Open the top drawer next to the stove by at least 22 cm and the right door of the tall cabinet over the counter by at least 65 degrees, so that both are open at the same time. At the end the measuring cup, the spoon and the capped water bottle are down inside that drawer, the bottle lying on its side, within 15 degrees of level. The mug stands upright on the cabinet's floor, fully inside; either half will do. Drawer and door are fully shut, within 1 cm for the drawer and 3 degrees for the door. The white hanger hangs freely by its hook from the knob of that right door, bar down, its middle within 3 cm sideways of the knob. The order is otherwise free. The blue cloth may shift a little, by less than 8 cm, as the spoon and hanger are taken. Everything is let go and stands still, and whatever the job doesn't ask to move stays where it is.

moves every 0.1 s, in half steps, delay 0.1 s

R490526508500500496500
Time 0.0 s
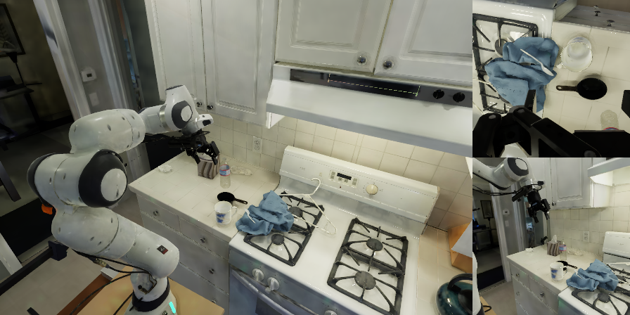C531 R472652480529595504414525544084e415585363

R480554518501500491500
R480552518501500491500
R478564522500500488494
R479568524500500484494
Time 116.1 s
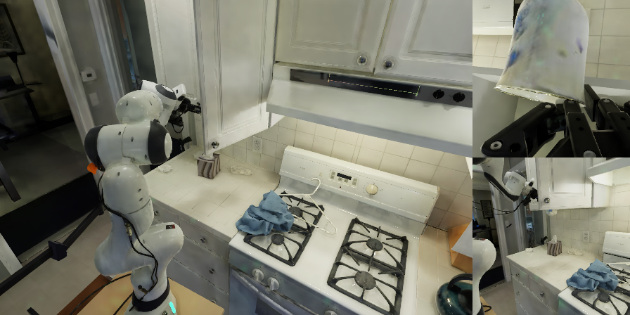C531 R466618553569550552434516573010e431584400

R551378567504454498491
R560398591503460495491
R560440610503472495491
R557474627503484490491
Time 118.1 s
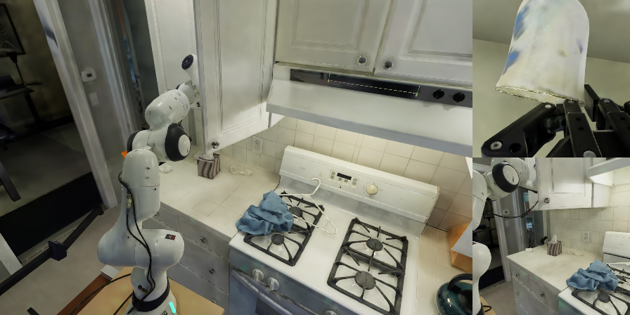C531 R495600592552550570416515552010e436604437

R508540530
R506540529
R507542527
R507540527
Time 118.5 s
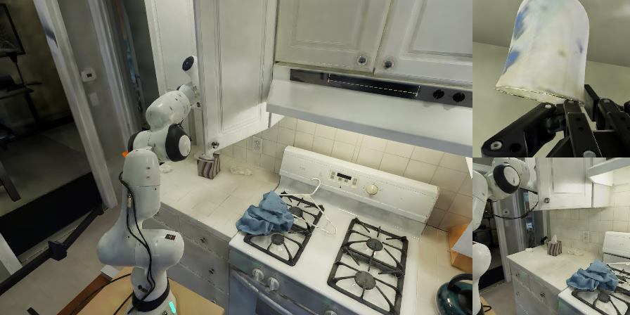C531 R496602593552550569416516552010e436605438

R507536527
R505532526
R506530525504500498521
R506528525505500499521
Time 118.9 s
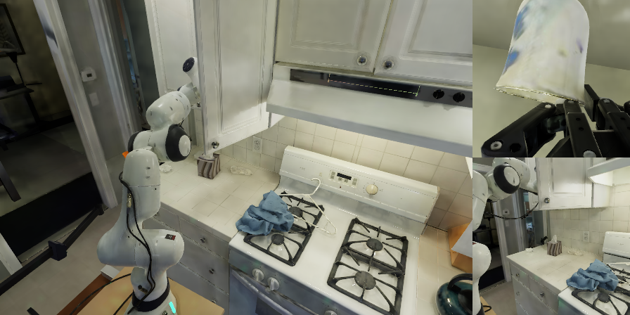C531 R496603593552550569416516552010e436605438

R506528525506500497520
R506530525504500498513
R507532523
R508534521
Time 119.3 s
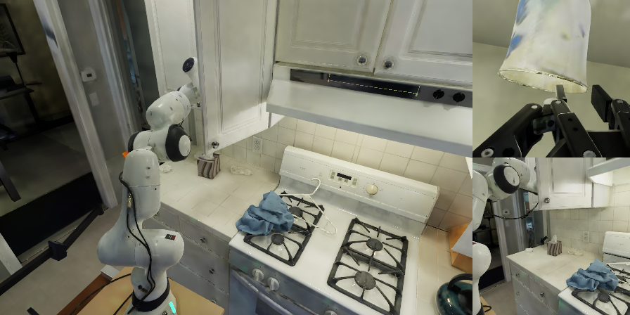C531 R495603594552549570416516551030e436605438

R508534521
R508534521
R508534521
R508534521
R508532521
R506524517
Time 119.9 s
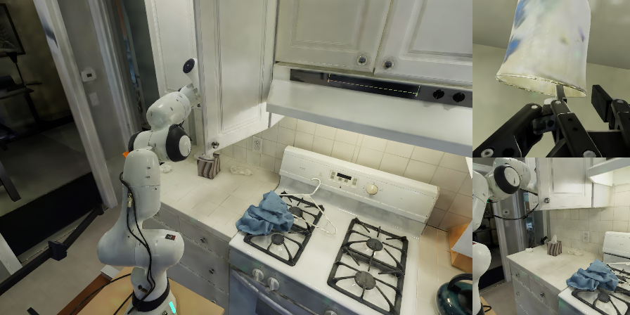C531 R496604595552549570416516551030e436606439

R505512512
R501502505
R501496503
R501496503
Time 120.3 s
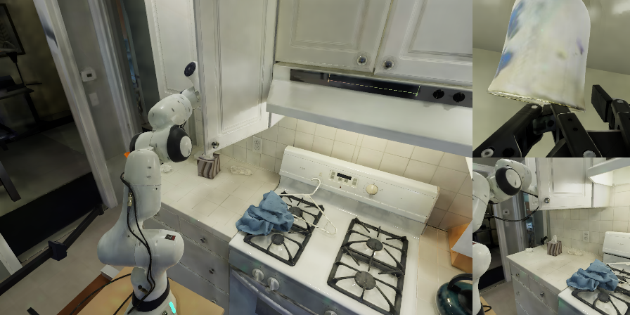C531 R496607596552549570415517551030e437607440

R501496503
R501496503
R501496503
R501496503
R501496503
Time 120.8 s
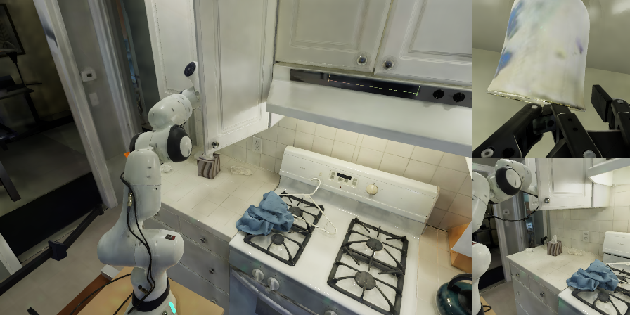C531 R496607596552549570416516551030e437607440

hold
hold
hold
hold
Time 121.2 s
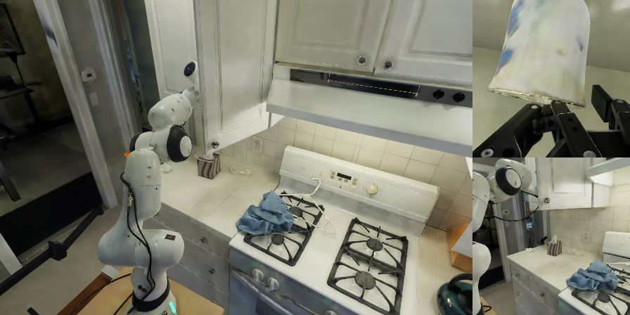C531 R496607596552548570416516552030e437607440

hold
hold
hold
hold
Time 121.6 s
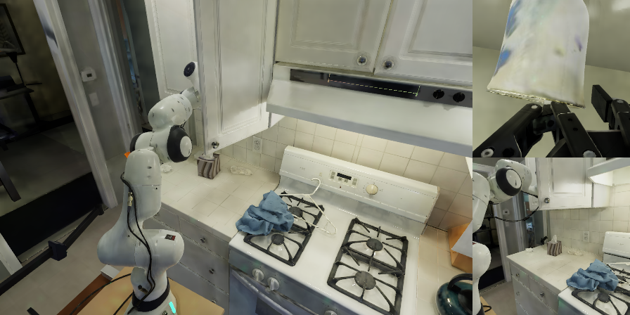C531 R496607597552548570416516552030e437608440

R494476487
R484450476
R467434450
R452430425
R440454404495502504500
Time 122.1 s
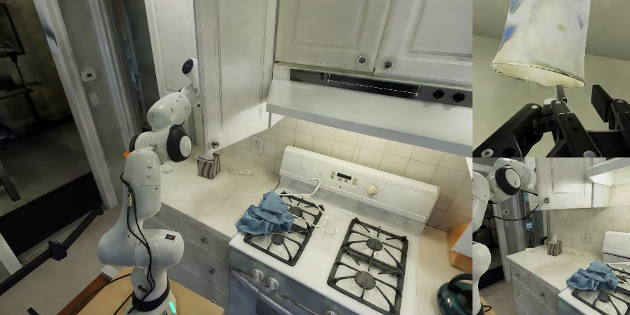C531 R495599596553545572416516552030e436606439

R435486390492502505500
R439514380491502507500
R454530396490500508500
R456538393492498509500
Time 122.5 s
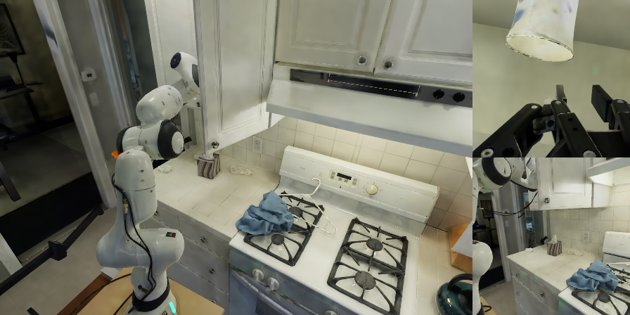C531 R486591586555544571417517553030e432597428

R459536389492498509500
R451534383492496509500
R458532398494496510500
R459532392494496510500
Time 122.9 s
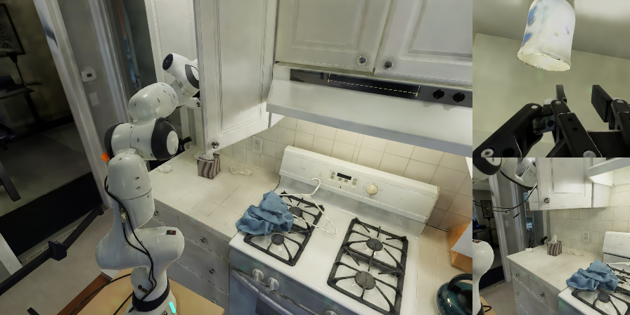C531 R481592575555545570417517553030e431590416

R462534387491496511500
R458534378489496510500
R464532393489496510500
R464530388488494512494
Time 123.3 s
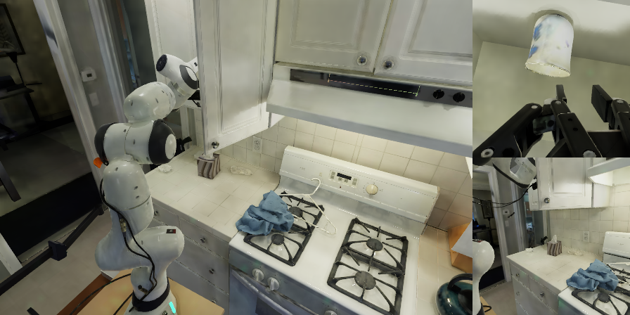C531 R476592564553547571416516552030e433585403

R466530385487494513494
R467530376487494513495
R470530394489494510500
R470532389487492511500
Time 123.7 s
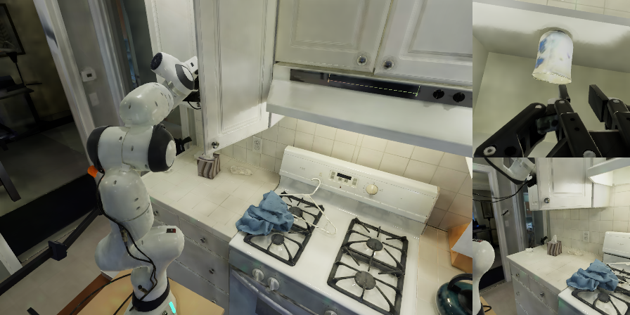C531 R473592553550550570415514551024e435583391

R468534386487492511500
R467532378486490512500
R471532397487490511500
R471532392485490510493e521512398
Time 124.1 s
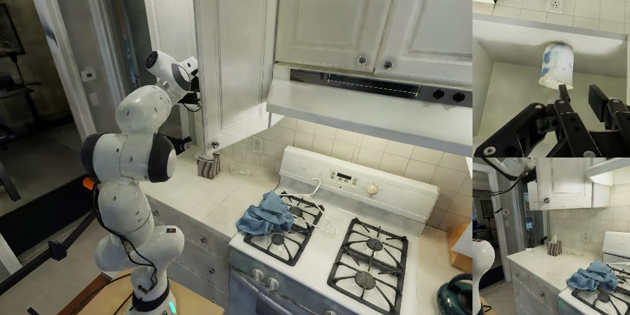C531 R470591541548554570414512550024e438583380

R468534388484488511493e519516397
R464536381484488511494
R472536398484488511500
R472536395484488511500
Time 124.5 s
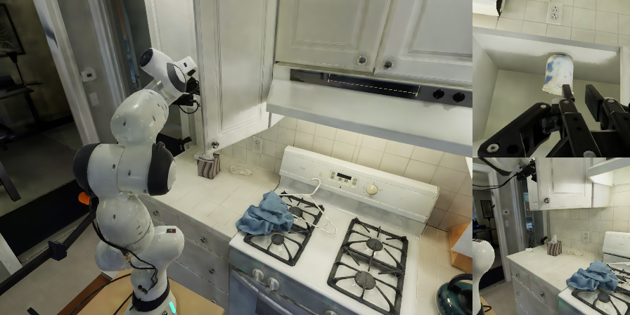C531 R467590529545557569413511548017e440584369

R472538390483488513500
R467538383483486513500
R470536401486488512500
R467536399486486512493
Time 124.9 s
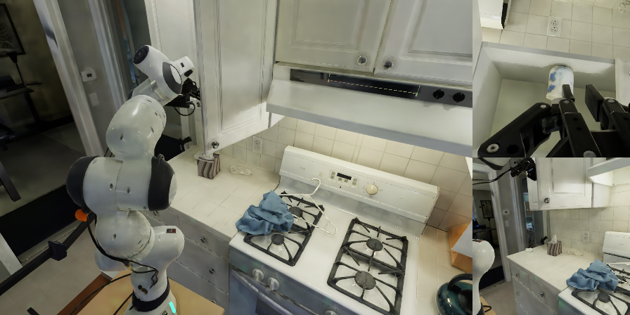C531 R465590516542561567412510546017e442587359

R466538396485486514493
R462540387485484514494
R465538405486486512500
R465538402486484512500
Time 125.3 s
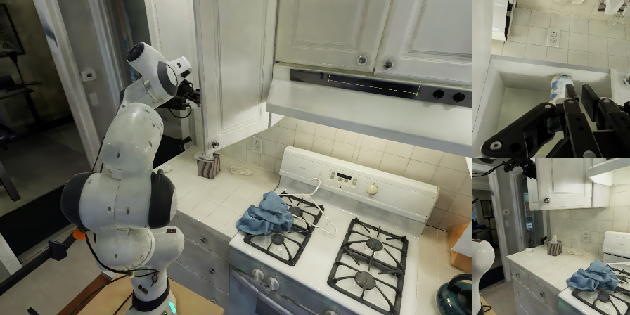C531 R462589504539564566411508545010e444590349

R461540400485484514500
R456540393484482516500
R461540409486484512500
R464540407487482513493e518550434
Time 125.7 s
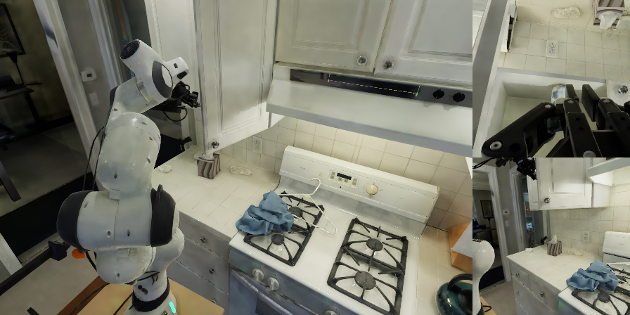C531 R460589492535568565410506543010e445595341

R468544402486480512493
R470544394485480514495
R474542410487482513500
R487546411488480512500
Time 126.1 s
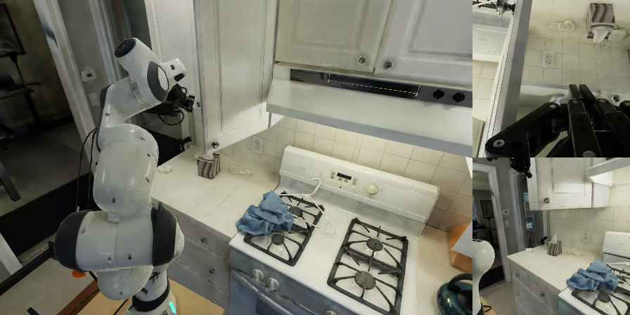C531 R458589480531571563408504540003e447601333

R500554409489476510500
R509560403488474512490
R505558421491474511497
R517562431493472512497
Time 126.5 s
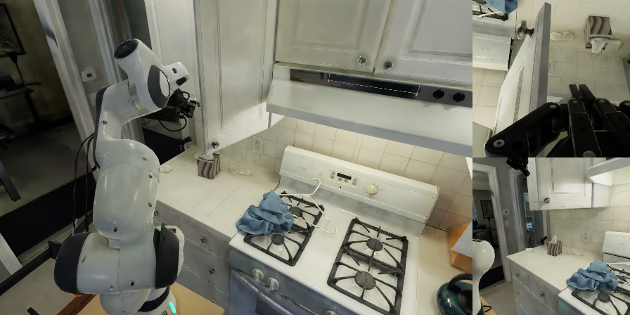C531 R460591468527573563407503536001e449608326

R527568439494470510500
R538574439494466510500
R526568453495468509500
R529570459498468508500e536574463
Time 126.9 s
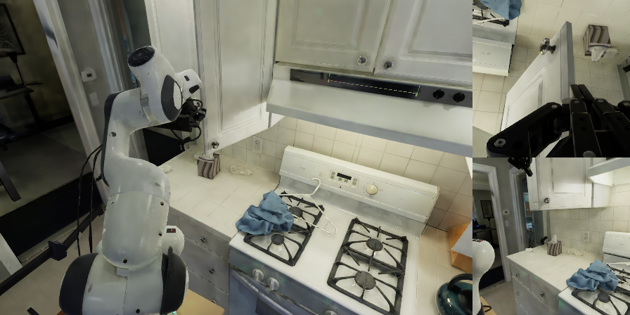C531 R468594459522574564405502530000e452616320

R535572465499466506500e538576467
R545576466497464505500
R534568474498468503500
R538570490501468503500
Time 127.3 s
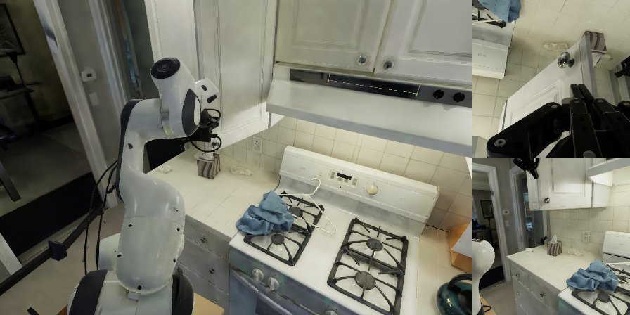C531 R477599454515574566402500522000e455623316

R541574506502466501500
R549580520502462501500
R529566526503466502500
R518562548505466503500e557530513
